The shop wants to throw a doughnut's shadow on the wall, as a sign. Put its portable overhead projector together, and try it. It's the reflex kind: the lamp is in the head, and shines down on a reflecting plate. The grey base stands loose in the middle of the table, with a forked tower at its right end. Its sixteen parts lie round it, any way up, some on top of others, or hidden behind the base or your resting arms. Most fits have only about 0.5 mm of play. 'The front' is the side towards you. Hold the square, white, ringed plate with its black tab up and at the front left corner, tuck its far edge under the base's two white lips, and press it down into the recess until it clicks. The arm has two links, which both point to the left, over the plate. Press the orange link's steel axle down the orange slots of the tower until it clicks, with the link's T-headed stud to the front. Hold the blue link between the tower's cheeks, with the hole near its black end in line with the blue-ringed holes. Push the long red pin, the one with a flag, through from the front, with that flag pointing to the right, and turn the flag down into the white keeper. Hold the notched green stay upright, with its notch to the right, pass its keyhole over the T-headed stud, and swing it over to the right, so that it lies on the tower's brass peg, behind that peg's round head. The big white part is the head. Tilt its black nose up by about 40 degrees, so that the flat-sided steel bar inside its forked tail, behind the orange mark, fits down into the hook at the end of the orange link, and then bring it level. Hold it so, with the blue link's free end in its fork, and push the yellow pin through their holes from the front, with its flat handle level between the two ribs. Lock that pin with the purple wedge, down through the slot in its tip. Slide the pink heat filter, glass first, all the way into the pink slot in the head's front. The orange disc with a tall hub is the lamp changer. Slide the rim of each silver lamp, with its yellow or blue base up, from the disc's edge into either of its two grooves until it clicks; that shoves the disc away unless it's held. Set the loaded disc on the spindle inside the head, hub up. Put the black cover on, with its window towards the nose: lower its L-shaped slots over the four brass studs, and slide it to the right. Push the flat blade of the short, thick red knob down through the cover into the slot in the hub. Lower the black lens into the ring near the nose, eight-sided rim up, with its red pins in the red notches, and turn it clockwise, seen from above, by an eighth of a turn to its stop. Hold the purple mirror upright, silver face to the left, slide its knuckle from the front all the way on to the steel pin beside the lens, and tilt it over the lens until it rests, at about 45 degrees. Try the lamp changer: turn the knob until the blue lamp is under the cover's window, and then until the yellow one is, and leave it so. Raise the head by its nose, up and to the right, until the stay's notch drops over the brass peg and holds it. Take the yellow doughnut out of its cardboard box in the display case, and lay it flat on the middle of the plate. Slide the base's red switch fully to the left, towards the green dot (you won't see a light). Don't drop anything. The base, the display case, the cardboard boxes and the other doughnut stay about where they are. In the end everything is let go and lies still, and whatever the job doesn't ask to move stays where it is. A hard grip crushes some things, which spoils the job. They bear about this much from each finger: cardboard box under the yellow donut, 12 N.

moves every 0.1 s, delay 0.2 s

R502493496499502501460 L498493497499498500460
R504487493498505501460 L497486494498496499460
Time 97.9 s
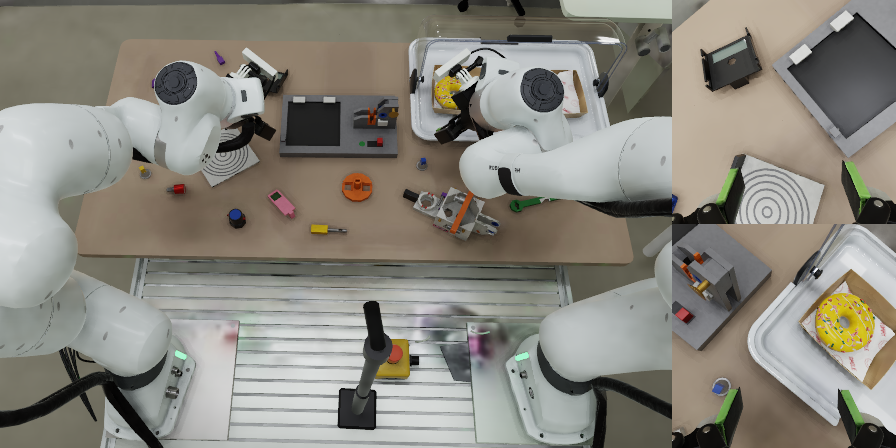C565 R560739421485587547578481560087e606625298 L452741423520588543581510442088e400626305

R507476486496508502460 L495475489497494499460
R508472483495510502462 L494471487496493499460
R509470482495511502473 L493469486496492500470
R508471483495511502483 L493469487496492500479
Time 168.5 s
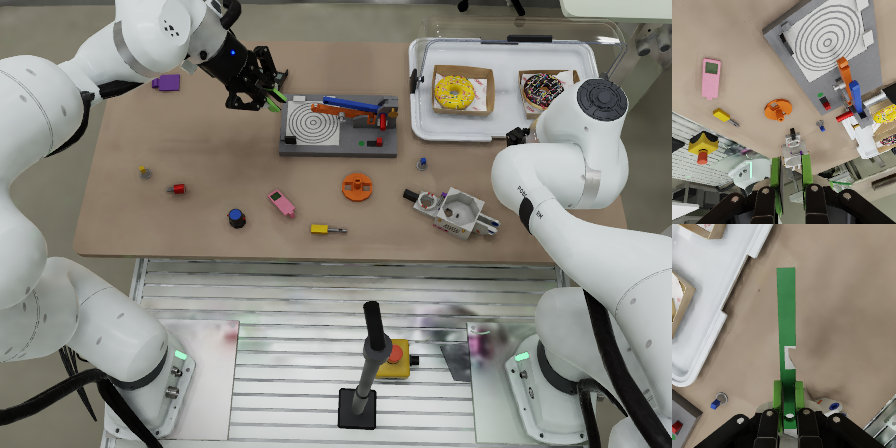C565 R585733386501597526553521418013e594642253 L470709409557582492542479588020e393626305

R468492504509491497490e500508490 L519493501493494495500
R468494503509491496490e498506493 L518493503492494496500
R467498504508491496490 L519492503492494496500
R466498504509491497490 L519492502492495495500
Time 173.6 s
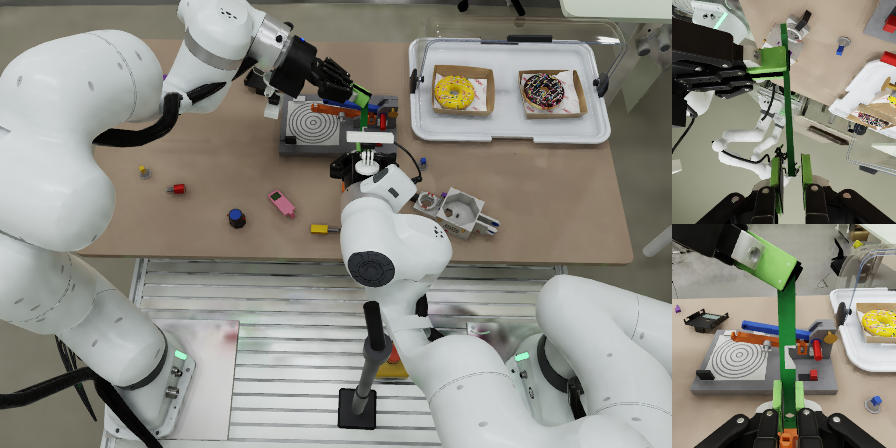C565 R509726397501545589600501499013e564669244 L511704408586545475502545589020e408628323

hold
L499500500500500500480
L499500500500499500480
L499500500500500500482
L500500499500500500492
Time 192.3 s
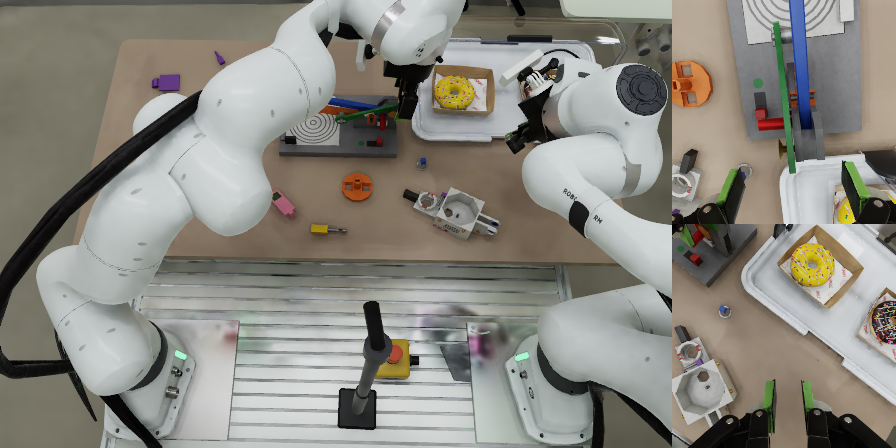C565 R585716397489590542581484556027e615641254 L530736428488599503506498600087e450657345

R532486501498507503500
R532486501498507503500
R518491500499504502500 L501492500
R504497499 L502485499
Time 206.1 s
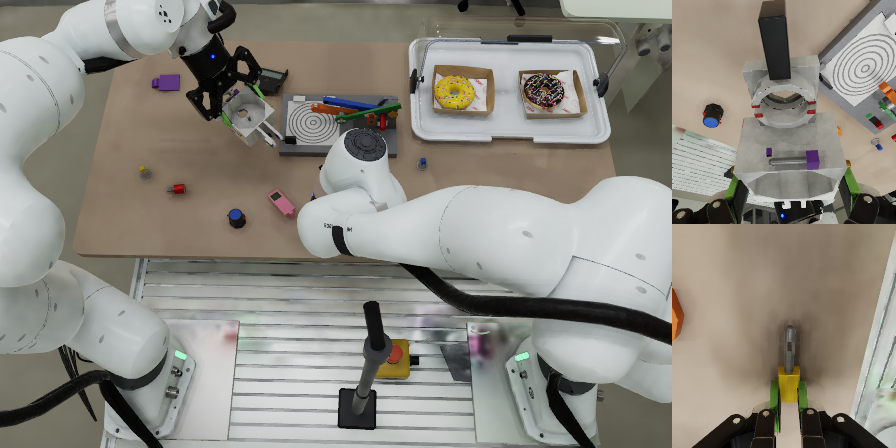C565 R484763368474596502494500400018e569635296 L453716409537591481570486571079e397626310

R500493500500500500482 L504499503500499501490
R500485500 L507498507499497503490
R505475505501495500490 L510498511499495505490
R510472510502490500490 L510498512500495506490
R518475517504486501490 L511497513500494507490
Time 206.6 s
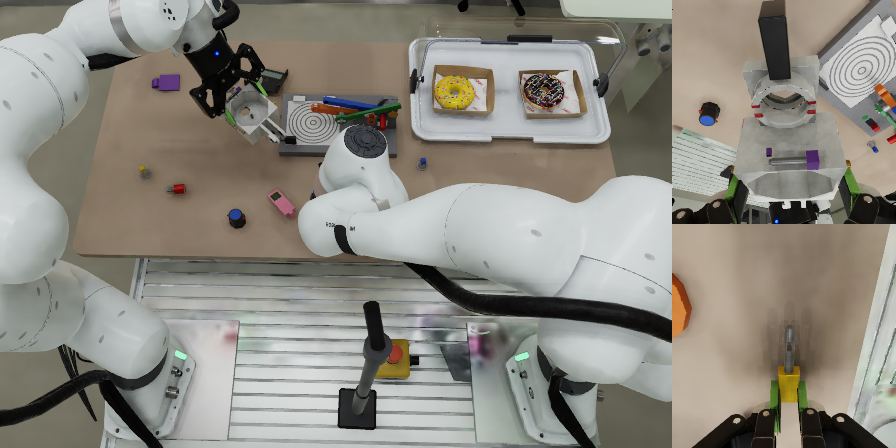C565 R484759368473596502495501400018e572634297 L455715410536591481568488573079e398626311

R520480519505483501490 L513496515500493508490
R521484520505482501490 L515497516500493508490
R520484521505483501490 L514497516500492508490
R519483521505483501490 L513496516500492508490
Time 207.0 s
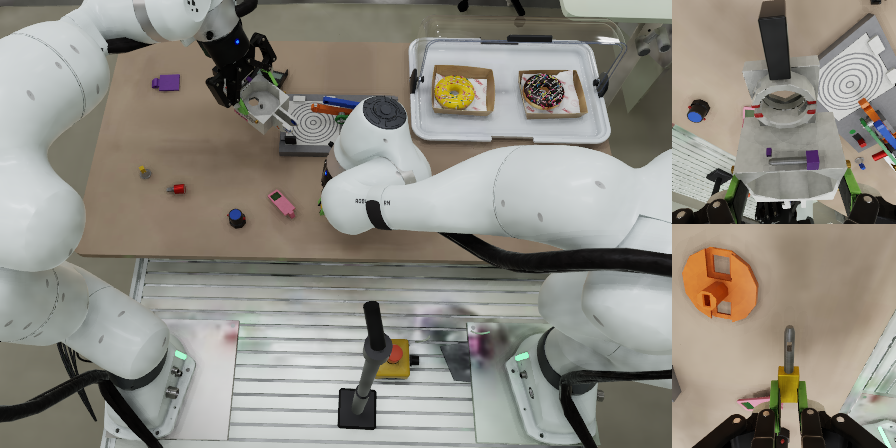C565 R491749375472596502517507402018e582629303 L460714416529594484562494579079e402626316

R520484521505483501490 L513495516500492508490
R520485521505483501490 L514496516500492507490
R520485522505482501490 L513497516500493507490
R519485522505483501490 L513497516501493507490
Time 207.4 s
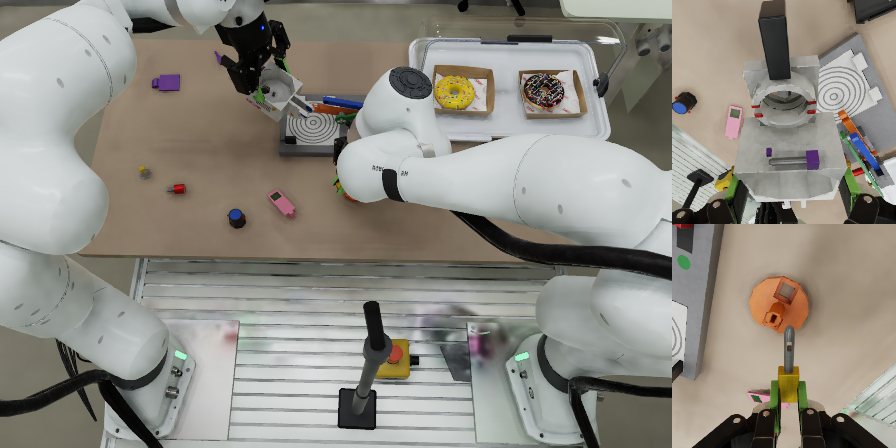C565 R500742386470595502544516412018e586628301 L467713423520597487551501586079e407628323

R519484521505483501490 L514497517501492508490
R520485522505483501490 L515498516501492508490
R520485521505483501490 L514498516501492507490
R520485522505483501490 L510500514502491507490
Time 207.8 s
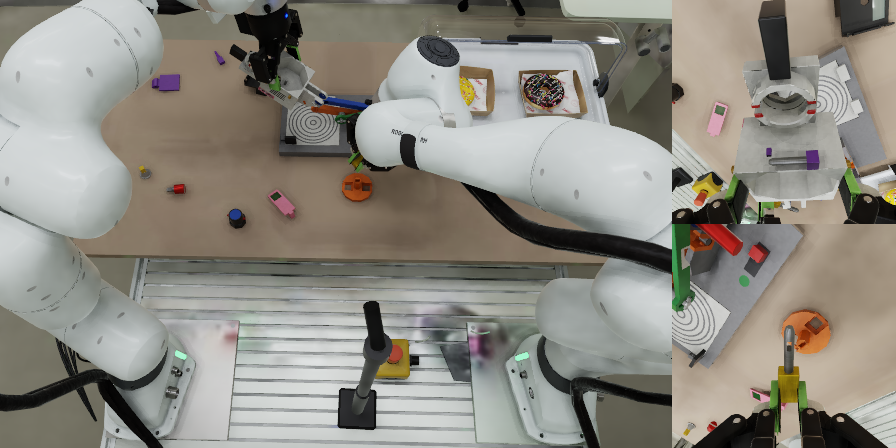C565 R508735395469595502565523428018e588628301 L473712429511599490541505591079e412630329

R519486520505484501490 L506501509502492507490
R512492512503490501490 L502501504501495505490
R509495509503491500490 L502502503501495504490
R508495509504489500490 L501503504502494505490
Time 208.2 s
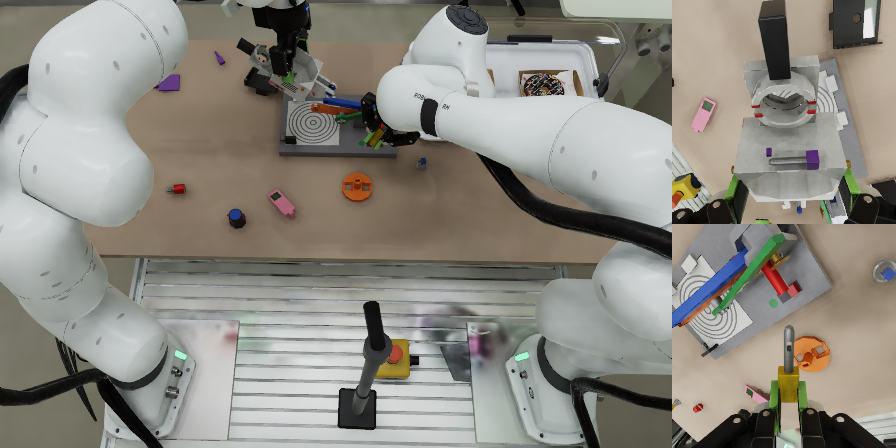C565 R516729403467594502578529445018e589627302 L477712433504600493531506595079e417633333

R511493512503490500490 L502503503502494506490
R507497507501494500490 L503501502502497503490
R504499505503490500490 L499502502502495504490
R504499505505485501490 L497504502503492506490
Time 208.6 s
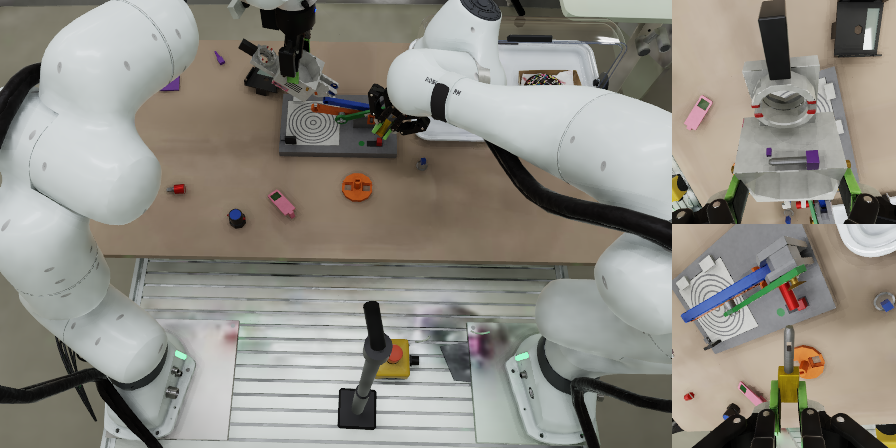C565 R519727406466594502585532457018e591627303 L478714434498600495524505597079e418633335

R504499504503491501490 L499504500502495505490
R504499503503492501490 L502504499502495504490
R502499503505487500490 L498503502503493505490
R504498504504489501490 L498504501503494505490
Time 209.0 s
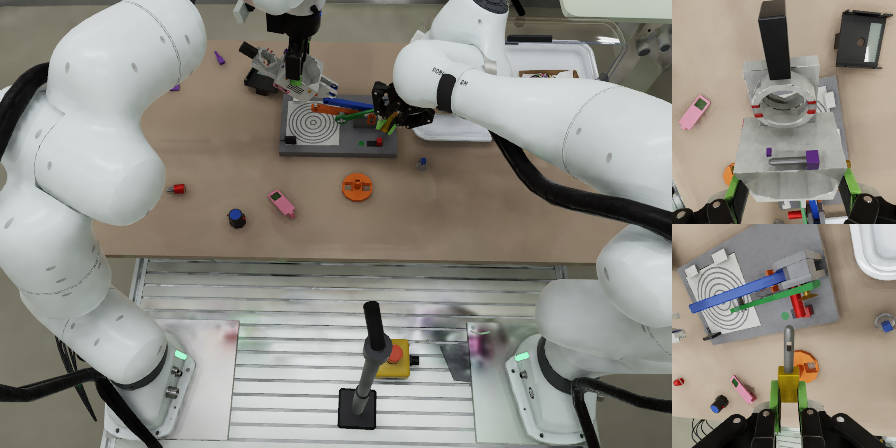C565 R520726408465594502590534472018e591627304 L478715434493600497516504599079e419634335

R505499504503490501490 L501505500502494505490
R504499505505487501490 L499504501503493506490
R502499503504489501490 L499503501503494505490
R502500502501496500490 L501501500502498502490
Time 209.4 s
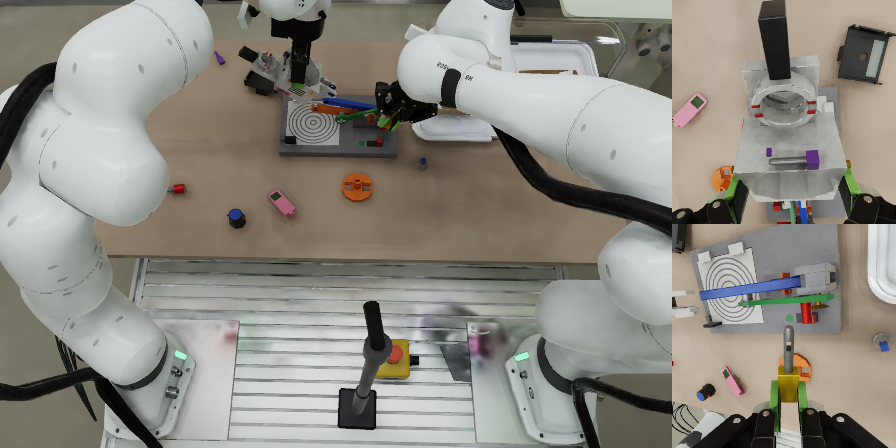C565 R522725409464593502593537494018e592627304 L477717435485599500505501600079e421634335

L498499501
L497499501
R500502500
R500502500
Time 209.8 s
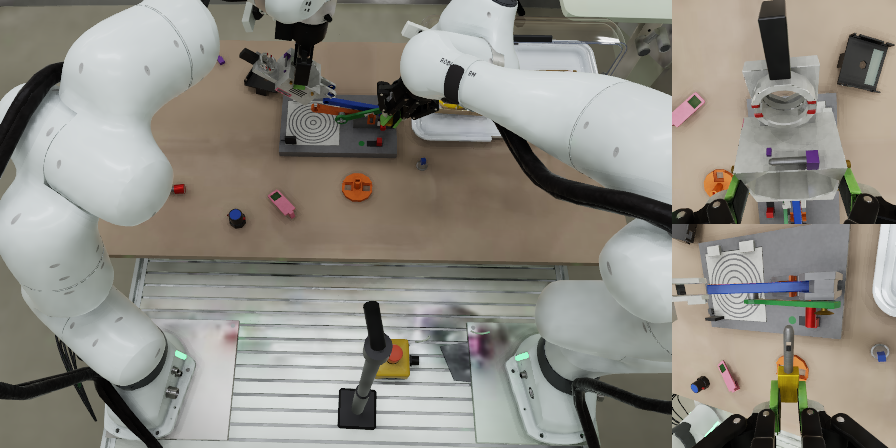C565 R522724410463593502593537498018e592627304 L477717434484599501503500600079e422635336

hold
hold
hold
hold
